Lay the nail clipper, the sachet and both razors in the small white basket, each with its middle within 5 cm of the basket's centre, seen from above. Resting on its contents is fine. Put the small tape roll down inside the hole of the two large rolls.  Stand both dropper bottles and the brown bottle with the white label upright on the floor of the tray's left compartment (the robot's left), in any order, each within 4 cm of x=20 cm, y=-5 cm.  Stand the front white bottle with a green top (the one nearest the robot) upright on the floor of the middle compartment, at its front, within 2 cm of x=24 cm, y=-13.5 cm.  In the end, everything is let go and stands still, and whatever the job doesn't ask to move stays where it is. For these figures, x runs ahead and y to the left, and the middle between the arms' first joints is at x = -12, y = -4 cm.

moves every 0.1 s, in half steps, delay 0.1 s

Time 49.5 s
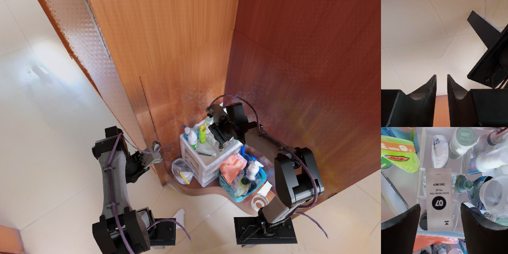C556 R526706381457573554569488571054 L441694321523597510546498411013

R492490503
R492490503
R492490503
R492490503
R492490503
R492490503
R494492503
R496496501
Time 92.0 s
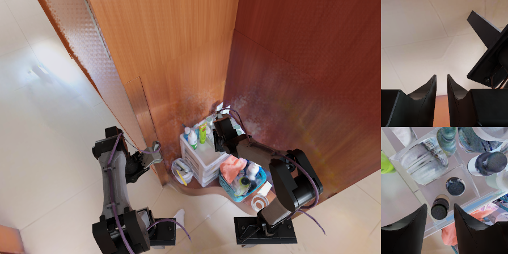C556 R530716372492577563599499513027 L441694321523597509547498412013

R500500500500500500482
R500500500500500500482
R500500500500500500482
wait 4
R498484500504500501490
R496470501506500503490
R494442501515498508490
R492416501522498511490
R478400499524492513490
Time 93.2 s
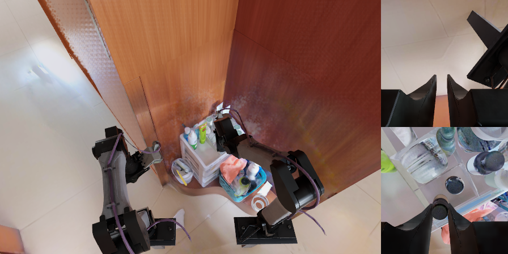C556 R530713372492576565599499513019 L441694321523597509547498411013

R467404492522488511490
R444426489511478507490
R424434491506470501490
R410448491500464498490
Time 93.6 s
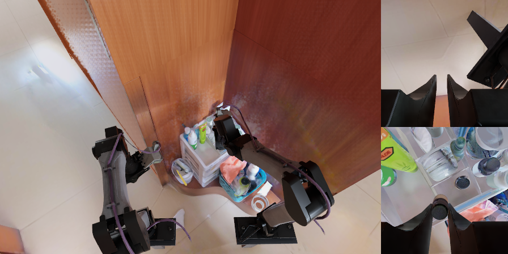C556 R525703370485572568598502519019 L441694321523597509547498412013

R404466490495460495490
R418502490491464493490
R434524490493468495490
R459534493496478497490
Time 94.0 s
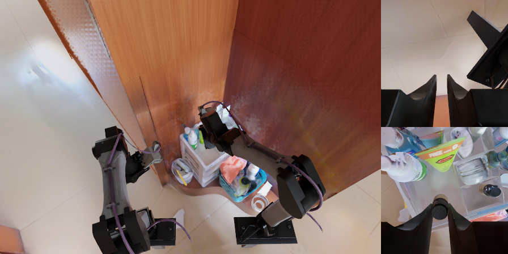C556 R512701368477575562594500535019 L441694321523597509547498412013

R473534497500486500490
R484532498502490502490
R495538491498492498490
R500538484495492495490
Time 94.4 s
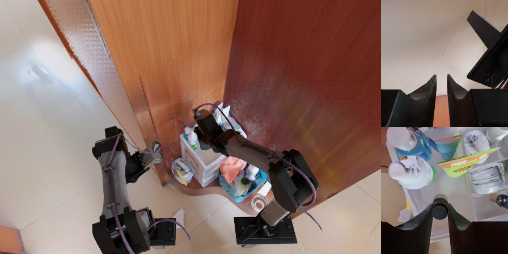C556 R508706369474575561592500539019 L441694321523597509547498412013

R498534486496492497490
R497528488498492498490
R497530488498492498490
R498532486498492498490
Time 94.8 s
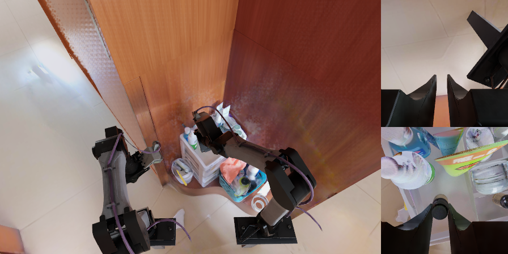C556 R508709369474575561592500540019 L441694321523597509547498412013

R500532486498494496490
R500530486496494497490
R498524486498494498490
R498518488498494498490
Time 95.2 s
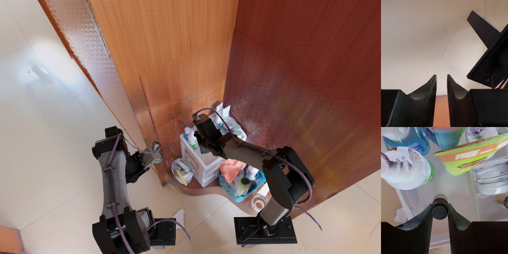C556 R508712369474576560592499540019 L441694321523597509547498412013

R498514488498494498490
R498512488498494498490
R498512488498494498490
R498512488498494498490
R498512488498494498490
R498512488498494498490
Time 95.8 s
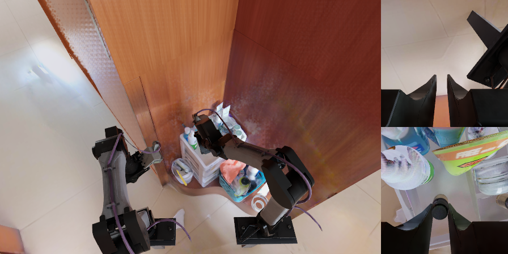C556 R508713369474576560592499540019 L441694321523597509547498412013

R499510490498494498490
R497504494
R498502496
hold
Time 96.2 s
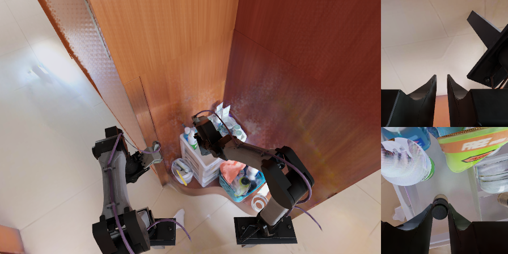C556 R509714368474576559591499542019 L441694321523597509547498412013

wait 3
R500510500
R498516500498500498490
R500516500
R500510500
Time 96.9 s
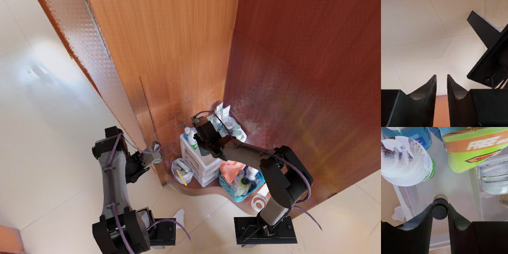C556 R508715368474577559591499542019 L441694321523597509547498412013

R500500502500500500514
R500500502500500500512
R500500502500500500509
hold
